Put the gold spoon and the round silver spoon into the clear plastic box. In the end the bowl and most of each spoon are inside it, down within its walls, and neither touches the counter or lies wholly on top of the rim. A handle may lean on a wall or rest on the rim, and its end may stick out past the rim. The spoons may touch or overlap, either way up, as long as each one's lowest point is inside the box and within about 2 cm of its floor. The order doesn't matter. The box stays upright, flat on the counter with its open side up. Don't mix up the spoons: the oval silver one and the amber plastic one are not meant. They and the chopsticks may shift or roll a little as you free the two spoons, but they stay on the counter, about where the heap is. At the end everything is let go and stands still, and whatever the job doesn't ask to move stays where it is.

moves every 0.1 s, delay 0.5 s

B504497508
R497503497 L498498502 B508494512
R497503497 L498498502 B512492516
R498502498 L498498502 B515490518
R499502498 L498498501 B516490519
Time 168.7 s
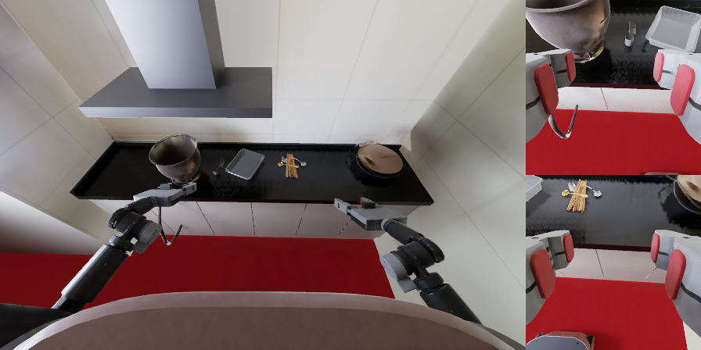C551 R604690363499567574600500501104e609627227 L396688386498566575600504499105e394625248 E500550

R499503498 L499498501 B517490519
R499501499 B517490519
B517490520
B516489520
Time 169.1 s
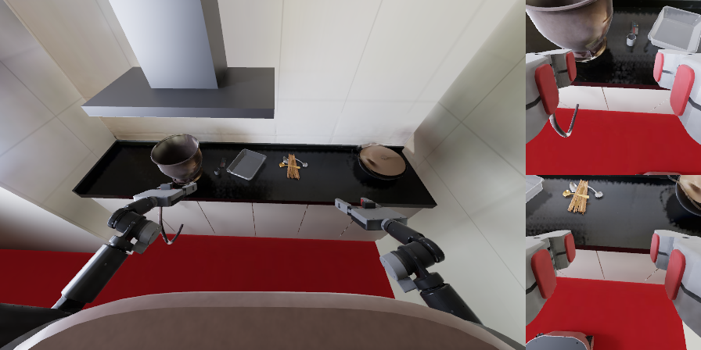C551 R603690365499567574600500501104e609627229 L395688386497566575600504500105e394625249 E500550

B516489520
B516489520
B516490520
B516490519
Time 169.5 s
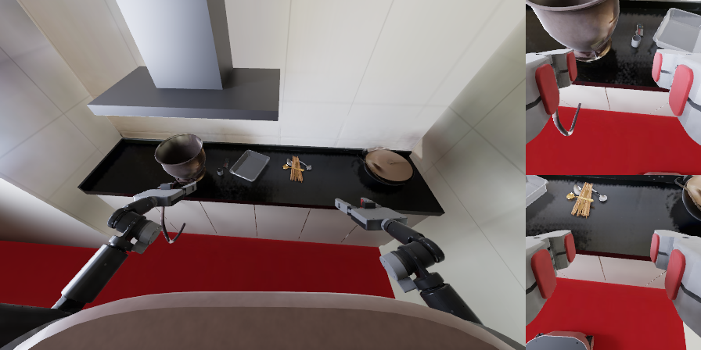C550 R602688364499567574600500501105e608625227 L394686386498566575600504500105e393623248 E500550

B516490519
B516490519
B516489520
B516489520
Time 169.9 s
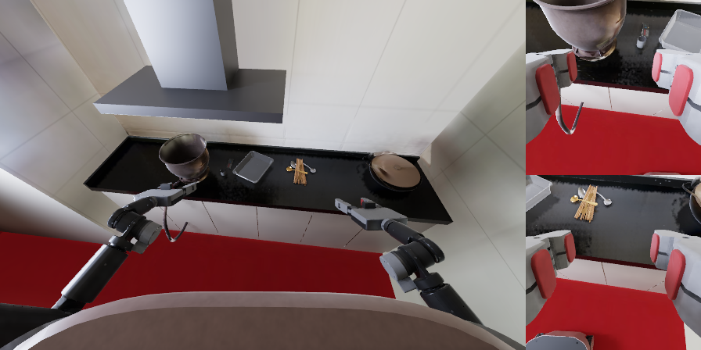C551 R603687361499567574600500501105e608624225 L395685384498566575600504500106e393622246 E500550

B516489520
B516489520
B516490519
B516490519
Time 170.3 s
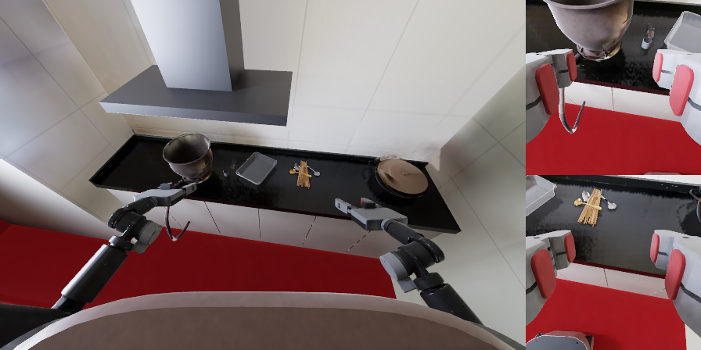C550 R603682369498567574600500503105e611619233 L394680387496566575600504502104e396617249 E500550

B516490519
B516490520
B516489520
B516489520
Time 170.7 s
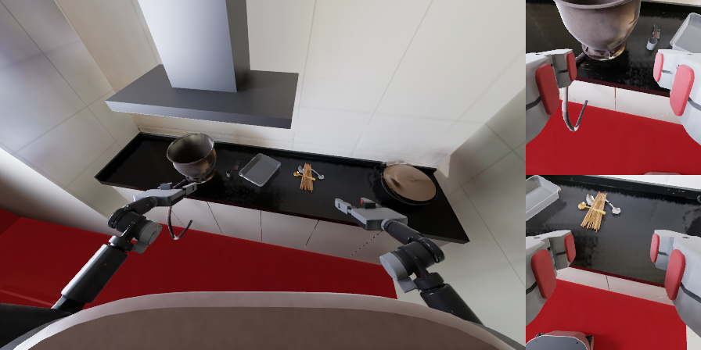C550 R599681365499567574600500501105e605619229 L391680388498566575600504500105e389617250 E500550

B516489520
B516489519
B516490519
B516490519
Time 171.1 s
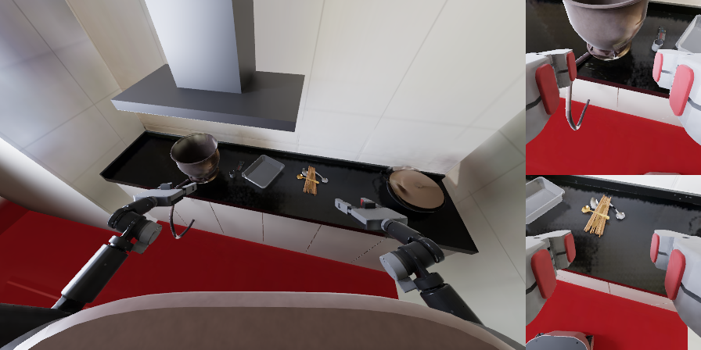C551 R603688362500567574600500500105e607626226 L395687386498566575600504499106e392623248 E500550

B516490520
B516489520
B516489520
B516489520
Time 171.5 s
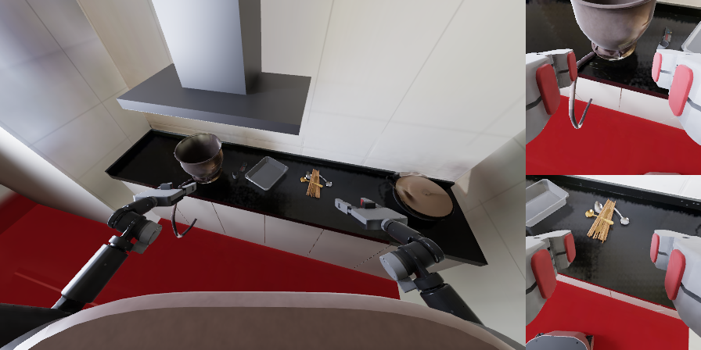C551 R604689361499567574600500501105e609627224 L396688383498566575600504500105e394625245 E500550

B516489520
B516490519
B516490519
B516490520
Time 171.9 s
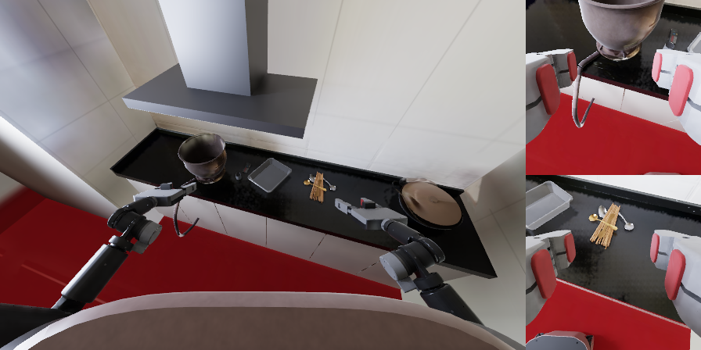C550 R606686363500567574600500500105e611624227 L398685387498566575600504499105e396622249 E500550

B516489520
B516489520
B516489520
B516489520
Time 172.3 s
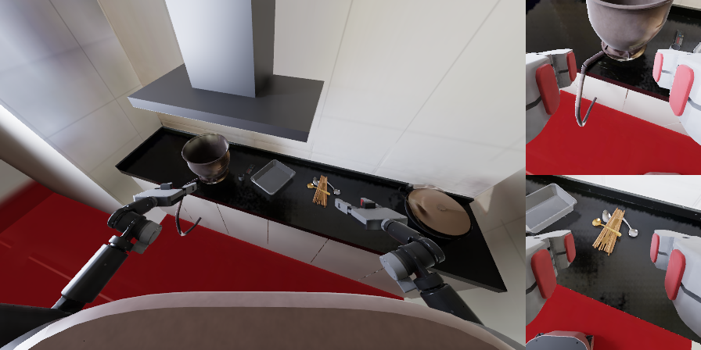C550 R604686368499567574600500501105e610624231 L395685389497566575600504500105e395621251 E500550

B516489519
B516490519
B516490519
B516490519
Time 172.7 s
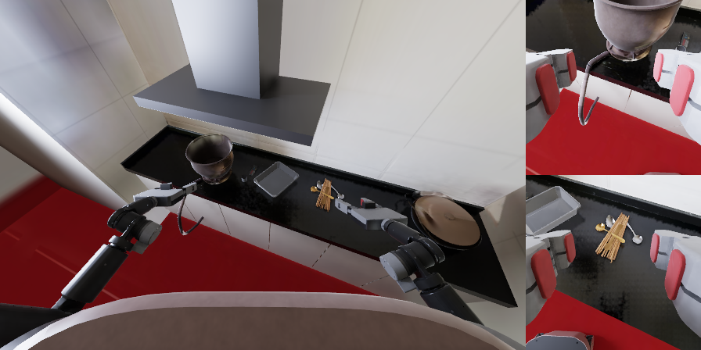C550 R605681359501567574600500498105e607618222 L397679387500566575600504497105e392616249 E500550

B516489520
B516489520
B516489520
B516489520
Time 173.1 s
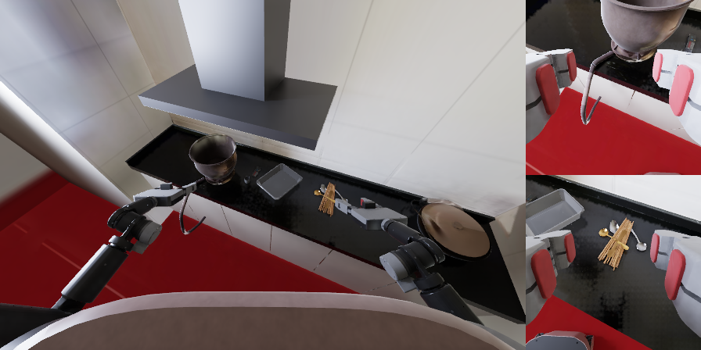C550 R602685364500567574600500500105e606622228 L394683389499566575600504498106e391620251 E500550

B516489520
B516489519
B516489520
B516490519
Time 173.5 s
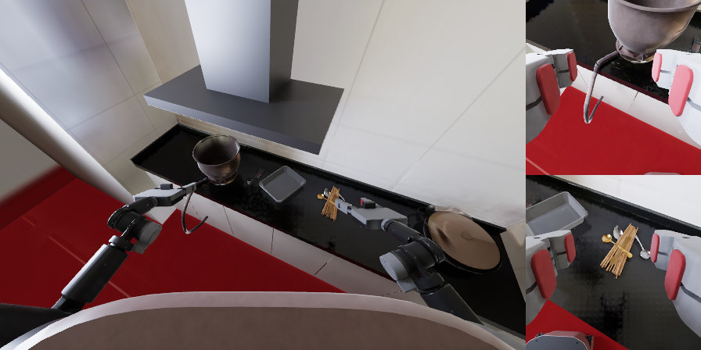C550 R602686366499567574600500501105e608623229 L394684388497566575600504500105e393621250 E500550

B516490520
B516490520
B516489520
B516489520
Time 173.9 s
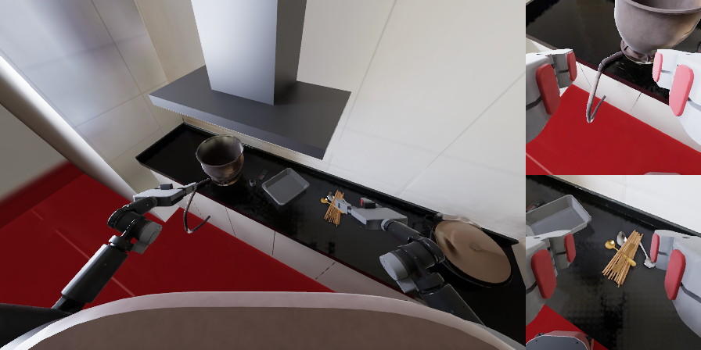C551 R602688360500567574600500500105e606625224 L393686385498566575600504499105e391623247 E500550

B516489520
B516489519
B515489519
B515489519
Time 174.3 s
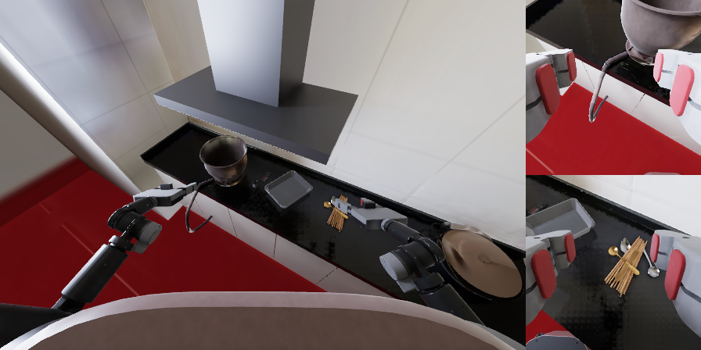C550 R600690366498567574600500503105e608627230 L391688385496566575600504501104e392625247 E500550

B515490520
B516490520
B516490520
B516489520
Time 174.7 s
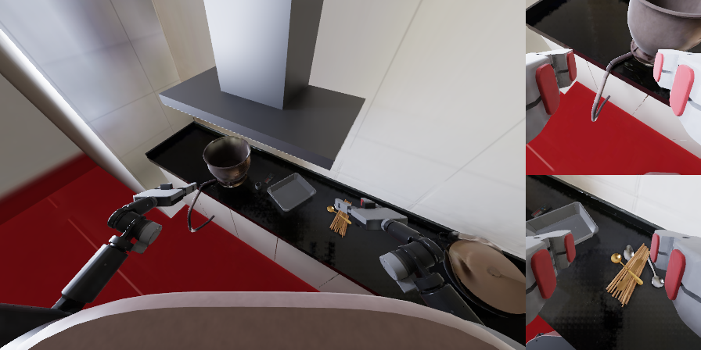C550 R602687364499567574600500501105e608624228 L394685386497566575600504500105e393622248 E500550

B516489520
B516489520
B516490519
B516490519
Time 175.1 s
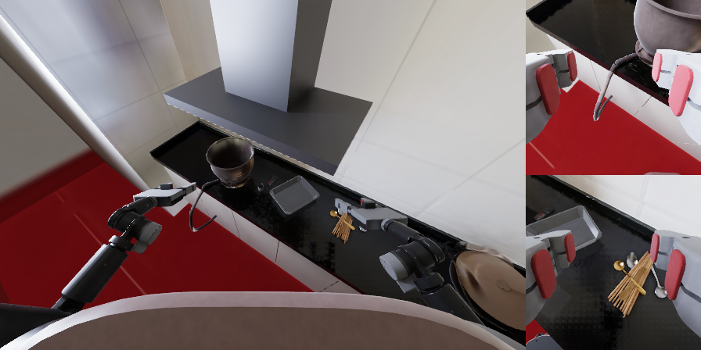C551 R604685360500567574600500500105e609622223 L396683384498566575600504499106e394620246 E500550

B516490519
B516490519
B516490520
B516490520
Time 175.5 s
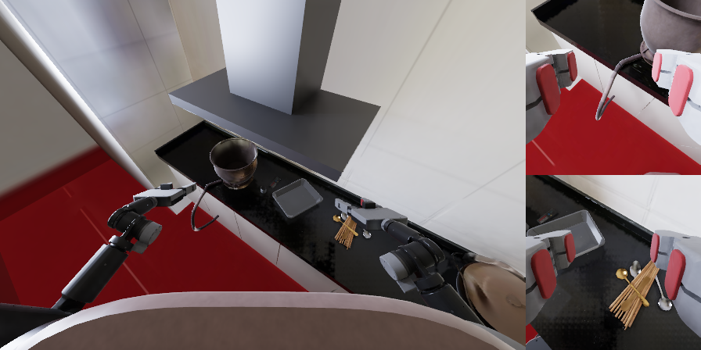C550 R596688367499567574600500501105e601625230 L387686389497566575600504500105e386623251 E500550

B516490520
B517490520
B517491520
B517491520
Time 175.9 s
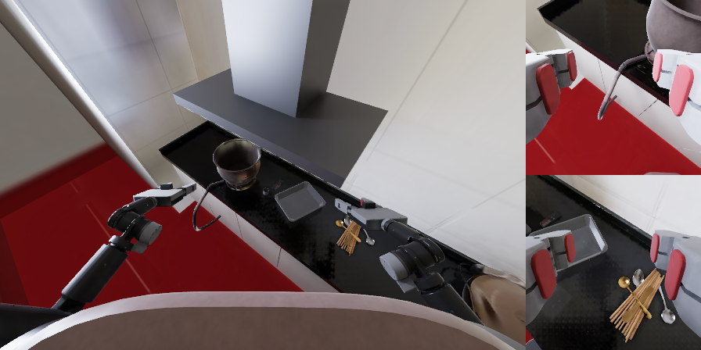C550 R604688366500567574600500501105e609625230 L396686390498566575600504499105e394623252 E500550

B517491520
B516490519
B516490519
B516490519
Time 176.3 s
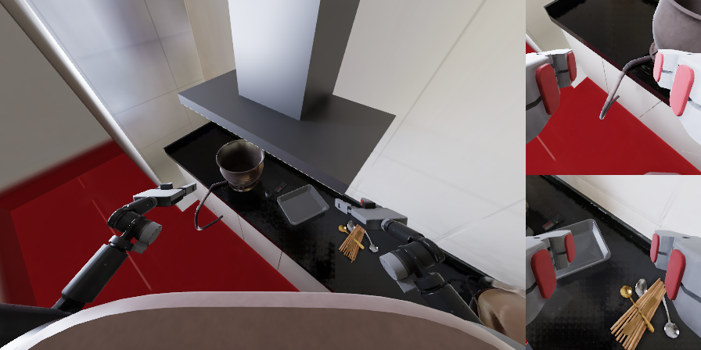C549 R603684367499567574600500501105e609621230 L395682388497566575600504500104e394619250 E500550

B517490519
B513493515
B508496510
B504498505
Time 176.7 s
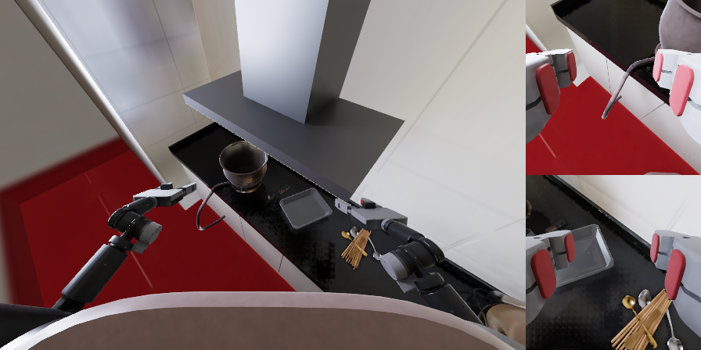C550 R605686365499567574600500501105e610623229 L397684388498566575600504500106e395621250 E500550

hold
hold
hold
hold
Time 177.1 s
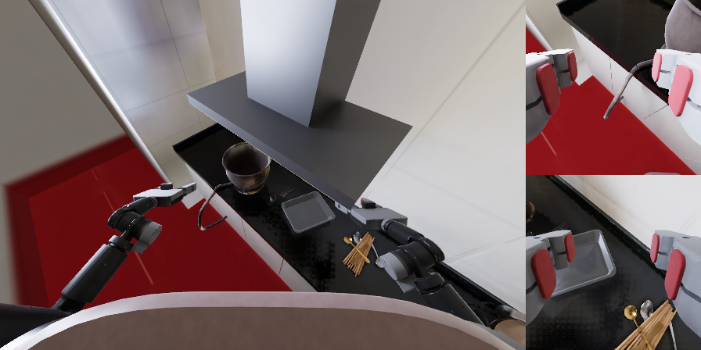C550 R602686363500567574600500500105e606624226 L394685387498566575600504499105e391622249 E500550

hold
hold
hold
hold
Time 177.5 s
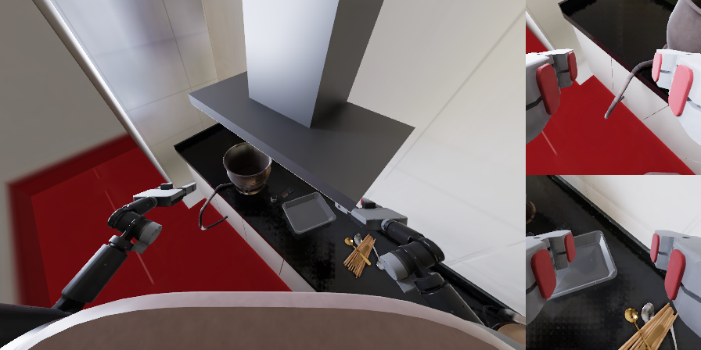C550 R602686362500567574600500500105e606624226 L394685387498566575600504499105e391622249 E500550

hold
hold
hold
hold
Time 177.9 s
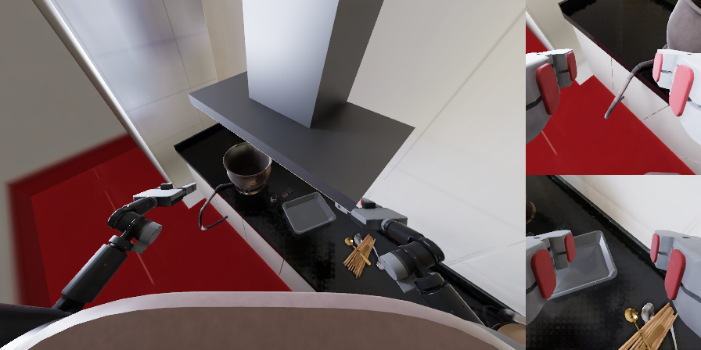C550 R602686362500567574600500500105e606624226 L394685387498566575600504499105e391622249 E500550

hold
hold
hold
hold
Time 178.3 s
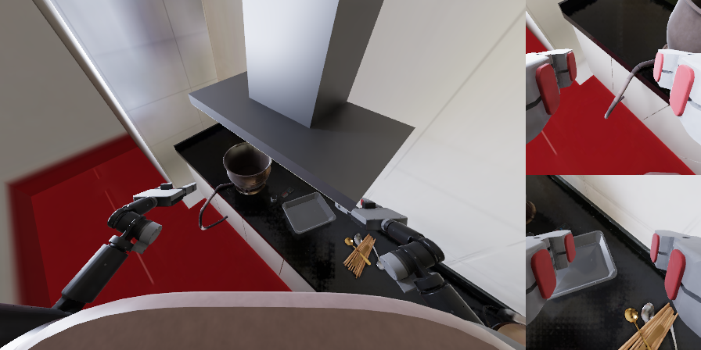C550 R602686362500567574600500500105e606624226 L394685387498566575600504499105e391622249 E500550

hold
hold
hold
hold
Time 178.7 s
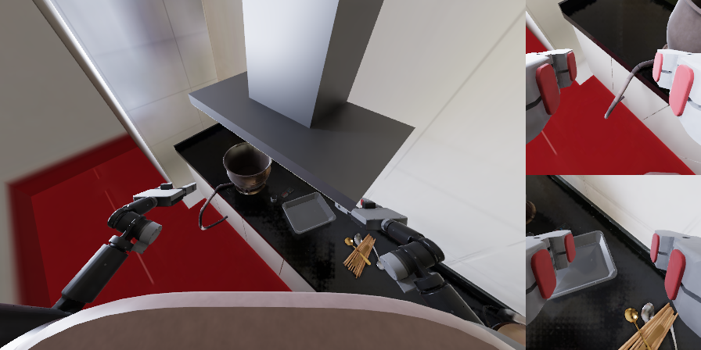C550 R602686362500567574600500500105e606624226 L394685387498566575600504499106e391622249 E500550

hold
hold
hold
hold
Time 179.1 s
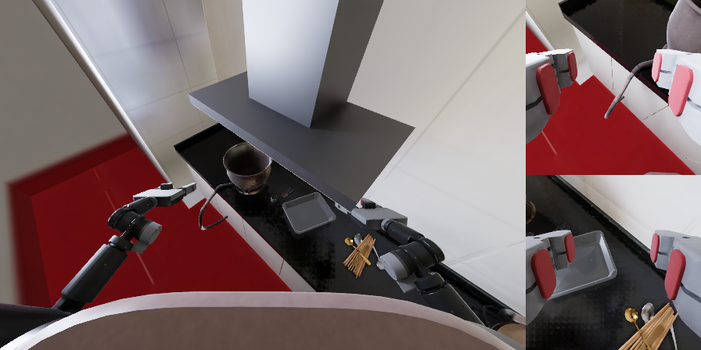C550 R602686362500567574600500500105e606624226 L394685387498566575600504499105e391622249 E500550

hold
hold
hold
R502503500e500500500
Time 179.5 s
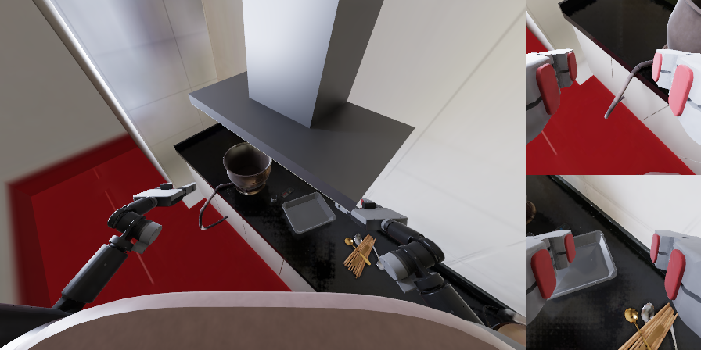C550 R602686362500567574600500500105e606624226 L394685387498566575600504499105e391622249 E500550

R508509500500500499500e502500500
R515517500500501497500e504499499
R523525499500501496500e506499499
R530532496499501496500e508498498
R536538491498502497500e509498498
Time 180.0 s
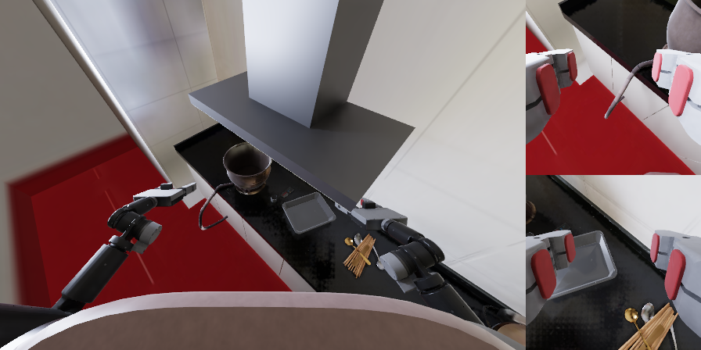C550 R602686363500567574600500500105e606624226 L394685387498566575600504499105e391622249 E500550

R540542486498501497500e510497497
R542544481498501497500e511497496
R545546474497502498500e512496496
R544545467497501499500e511496496
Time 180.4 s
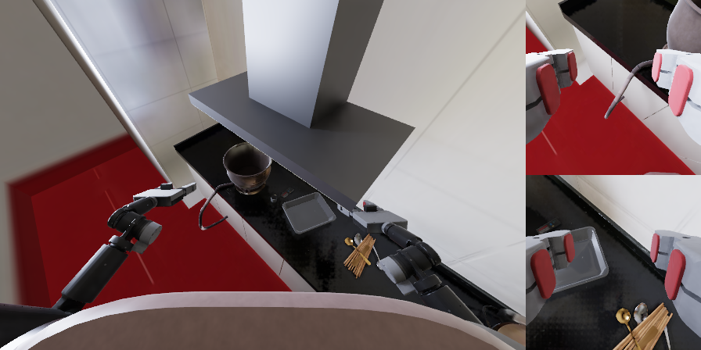C550 R609695362503567574600496499105e608623225 L394685387498566575600504499105e391622249 E500550

R543542463497502500500e510496496
R541539459496503501500e510496497
R536534457496502502500e510496497
R531528459497502503500e510496497
